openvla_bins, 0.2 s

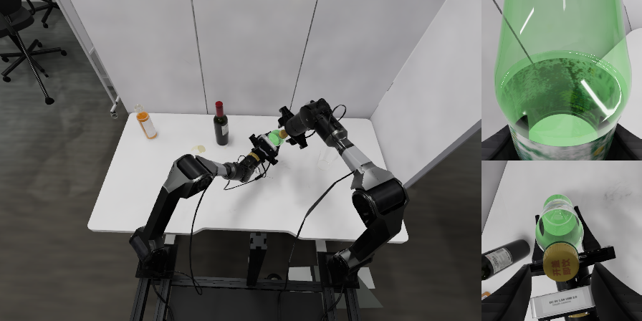R 155 -95 873, -19 12 98, 48 88 -2, 47. L 131 -83 1021, 60 -58 55, 67 74 5, 54. Camera 937, 0 -55 -84

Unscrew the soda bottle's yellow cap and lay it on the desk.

126 129 134 128 128 128 113 128 128 128 128 128 128 100
